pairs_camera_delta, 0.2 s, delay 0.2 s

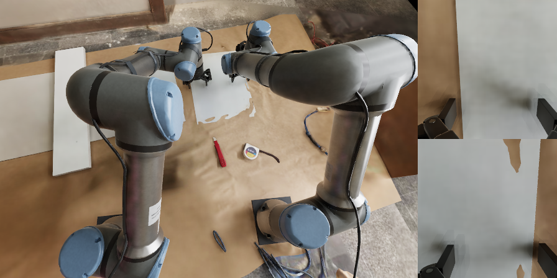R 172 -323 981, -11 35 93, 98 -13 16, 87. L -59 -287 961, 3 34 94, 98 -18 3, 87. Camera 807, 4 -35 -94

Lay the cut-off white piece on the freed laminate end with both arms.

R: position x=+0 y=+1 z=+3 rotation rx=+0.0 ry=+0.1 rz=+0.0 grip=+1 | L: position x=+0 y=-1 z=+0 rotation rx=+0.1 ry=+0.0 rz=+0.0 grip=-1
